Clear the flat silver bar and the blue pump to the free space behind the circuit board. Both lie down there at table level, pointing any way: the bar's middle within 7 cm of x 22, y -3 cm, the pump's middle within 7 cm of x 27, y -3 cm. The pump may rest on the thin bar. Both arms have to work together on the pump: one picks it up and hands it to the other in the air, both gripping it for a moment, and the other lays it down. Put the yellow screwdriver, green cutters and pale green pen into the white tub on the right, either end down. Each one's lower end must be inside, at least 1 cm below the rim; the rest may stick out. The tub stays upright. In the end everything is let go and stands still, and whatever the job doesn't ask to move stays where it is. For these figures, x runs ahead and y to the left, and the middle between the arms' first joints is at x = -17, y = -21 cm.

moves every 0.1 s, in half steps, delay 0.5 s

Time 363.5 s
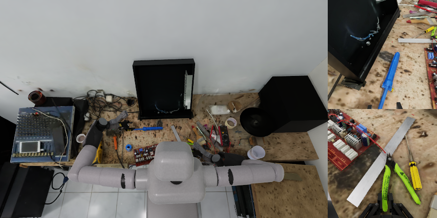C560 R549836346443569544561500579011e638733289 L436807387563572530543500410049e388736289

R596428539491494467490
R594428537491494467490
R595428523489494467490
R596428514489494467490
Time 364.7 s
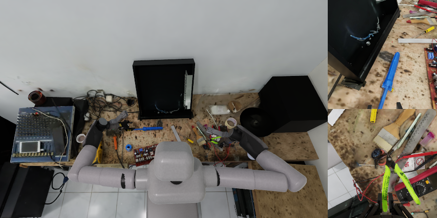C560 R597800349493599511547493588011e637703276 L436807387563572530543500410049e388736289

R502498502
hold
hold
hold
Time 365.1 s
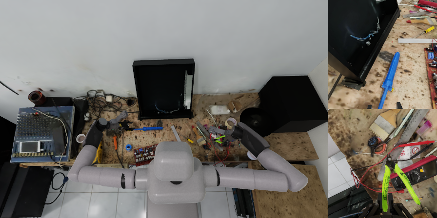C560 R602796349499600509545492589011e636701276 L436807387563572530543500410049e388736289

hold
R515498507502500498490e500498496
R554496519503500494490e497492490
R609492525505498489490e494484482
R663484518502498482490e489480473
R704474491495498474490e489478469
R725466457489498471490e486478465
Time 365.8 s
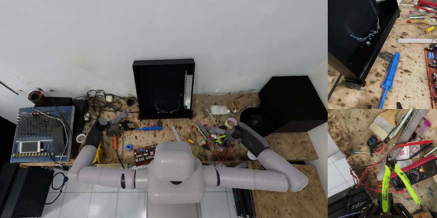C560 R603796349500600509545492589011e636701275 L436807387563572530543500410049e388736289

R725458423483500470490e484478463
R703454401477502472490e487482467
R657456402478504478490e489488475
R596470432487506487490e492494483
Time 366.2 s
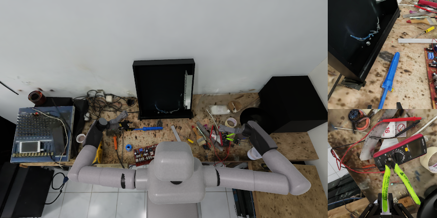C560 R628794353509599511540486591011e635698272 L436807387563572530543500410049e388736289

R539488470495504494490e497498492
R509498491
hold
hold
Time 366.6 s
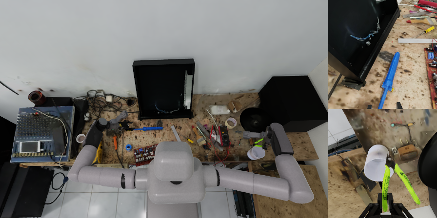C560 R670786337529596498535491593011e632694266 L436807387563572530543500410049e388736289

hold
R498516500e502504502
R492554501503502494490e507514505
R480596500507504485490e513524509
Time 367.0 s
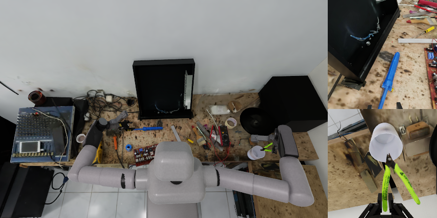C560 R678783331533594494537493593011e631694264 L436807387563572530543500410049e388736289

R463618494506500483490e515532511
R455612492506496483490e515534513
R455588492507494485490e513530513
R463554494503494492490e509520509
R481524496e504508504
R494506501
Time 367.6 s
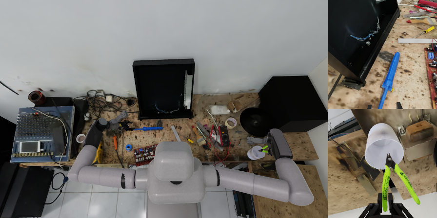C560 R677795331541591497538486592011e633696265 L436807387563572530543500410049e388736289

hold
hold
hold
R500502502500500500514
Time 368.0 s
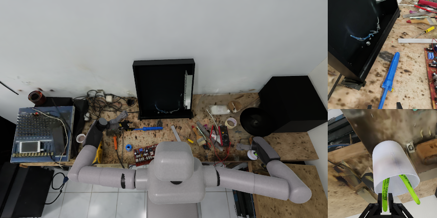C560 R671810330549587502533479592011e635701266 L436807387563572530543500410049e388736289

R500502502500500500510
R500500500500500500507
hold
hold
hold
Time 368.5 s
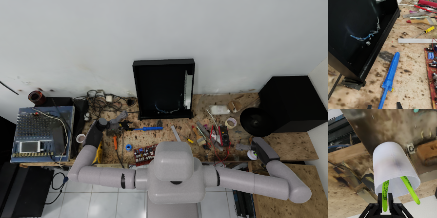C560 R670810330549587502533479592012e635701267 L436807387563572530543500410049e388736289

R496478500
R492458503
R473436515507504505492
R454424523511506511492
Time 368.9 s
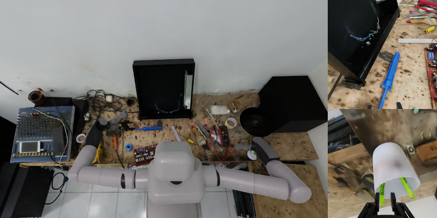C560 R670810330549587502533479592020e634701266 L436807387563572530543500410049e388736289

R454438527511506513495
R460458524511508513500
R477480514507504507500
R495492507e501512492
Re502510496
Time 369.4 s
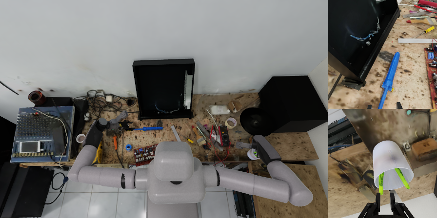C560 R666802331547588502536479591015e633699263 L436807387563572530543500410049e388736289

R496500502
hold
hold
hold
